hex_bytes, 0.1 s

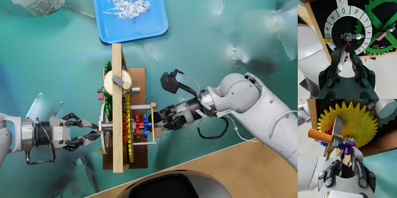R 7 819 74, -92 19 -35, -3 84 54, 18. L -134 780 61, 93 36 7, -2 -16 99, 9. Camera 946, 0 98 18, 100 0 0

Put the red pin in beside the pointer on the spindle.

800800800800800800E1F8137FD807800800800FFF
